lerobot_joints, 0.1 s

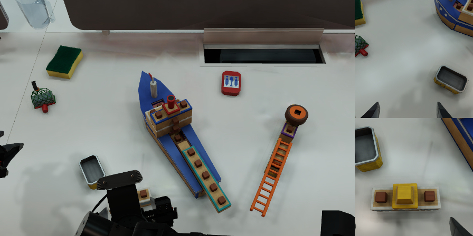R joints 74 111 75 -26 40 48, 220 94 84, 68 18 -71, 27 -96 1, 87. L joints 25 63 50 -38 40 40, 305 321 187, 67 -38 -64, -49 -87 0, 51. Camera -3 -8 719, 57 2 -82, 3 -100 0
{"right_j1.pos": 74.4, "right_j2.pos": 110.8, "right_j3.pos": 75.1, "right_j4.pos": -25.7, "right_j5.pos": 40.4, "right_j6.pos": 48.2, "right_grip.pos": 99, "left_j1.pos": 24.7, "left_j2.pos": 62.8, "left_j3.pos": 49.9, "left_j4.pos": -38.2, "left_j5.pos": 39.5, "left_j6.pos": 40.4, "left_grip.pos": 57}

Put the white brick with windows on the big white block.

{"right_j1.pos": 72.2, "right_j2.pos": 113.6, "right_j3.pos": 74.9, "right_j4.pos": -21.3, "right_j5.pos": 38.8, "right_j6.pos": 45.5, "right_grip.pos": 100, "left_j1.pos": 24.7, "left_j2.pos": 62.8, "left_j3.pos": 49.9, "left_j4.pos": -38.2, "left_j5.pos": 39.5, "left_j6.pos": 40.4, "left_grip.pos": 59}
